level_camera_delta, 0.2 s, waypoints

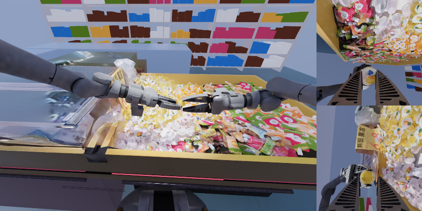R 130 326 508, -98 15 11, 16 98 9, 49. L 90 328 508, 91 36 18, -21 5 98, 38. Base. Camera 610, 0 55 84, 100 0 0

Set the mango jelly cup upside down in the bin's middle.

R497496503501501500501 L500500500501499500496 B500500500
